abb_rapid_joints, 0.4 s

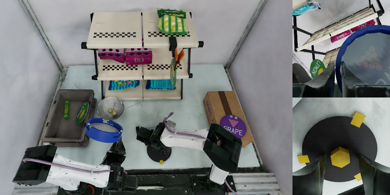R joints 62 101 61 -52 25 90, 172 -68 21, 36 -21 -91, -47 -88 2, 55. L joints -95 77 39 -70 -73 99, 161 127 182, 96 3 -29, 11 89 45, 10. Camera -129 18 925, 56 -2 -83, -2 -100 1
T_ROB_R: MoveAbsJ [61.8,100.9,60.8,-51.7,24.8,89.9], vmax, fine, tool0;
T_ROB_R: g_MoveTo 54.8;
T_ROB_L: MoveAbsJ [-94.6,76.7,38.7,-70.1,-72.5,99.2], vmax, fine, tool0;
T_ROB_L: g_MoveTo 9.5;

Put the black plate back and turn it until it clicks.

T_ROB_R: MoveAbsJ [61.3,101.0,60.8,-51.0,23.5,90.0], vmax, fine, tool0;
T_ROB_R: g_MoveTo 0.0;
T_ROB_L: MoveAbsJ [-94.6,76.7,38.7,-70.0,-72.5,99.2], vmax, fine, tool0;
T_ROB_L: g_MoveTo 0.0;
